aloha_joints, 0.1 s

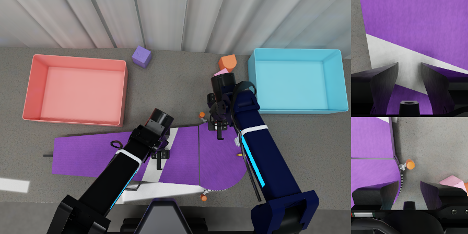R joints 11 128 105 -59 1 100, 450 -150 144, 9 6 -99, 100 3 9, 41. L joints -29 125 83 -39 12 -120, 351 6 91, 0 -25 -97, -100 0 1, 31. Camera 307 -1 897, 17 -3 -98, 1 -100 3
[-0.514, 2.188, 1.441, -0.685, 0.211, -2.098, 0.37, 0.200, 2.240, 1.828, -1.031, 0.018, 1.737, 0.49]

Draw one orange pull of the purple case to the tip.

[-0.517, 2.214, 1.436, -0.654, 0.204, -2.096, 0.38, 0.265, 2.412, 2.106, -1.228, 0.067, 1.832, 0.50]
